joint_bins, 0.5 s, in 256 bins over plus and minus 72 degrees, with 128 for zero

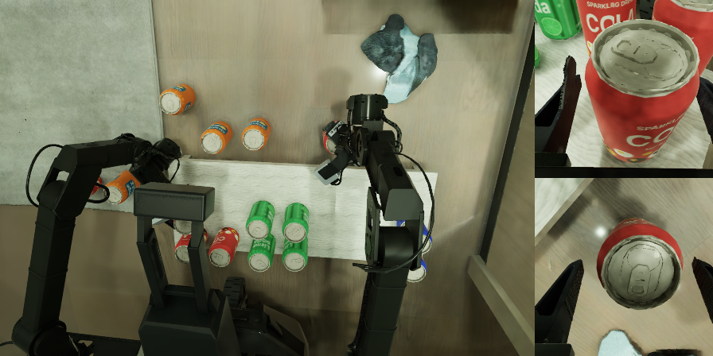R joints 5 99 -94 27 10 -135, 348 -262 107, -25 24 -94, 68 73 0, 87. L joints -23 120 -96 52 -29 144, 128 105 154, -82 -51 -25, -53 85 1, 87. Camera 603 -185 1014, -37 10 -92, 3 -99 -11

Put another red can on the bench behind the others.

128 132 125 126 128 128 221 128 128 128 129 127 128 221
